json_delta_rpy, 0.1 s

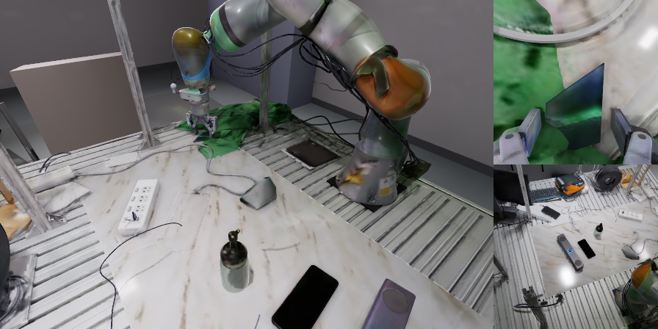R 300 -611 15, -4 -3 -100, 53 -85 1, 73. Camera 731 317 574, -47 -66 -58, -81 58 0

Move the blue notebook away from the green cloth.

{"arm": {"position": {"x": 0.2, "y": -0.1, "z": -1.1}}}
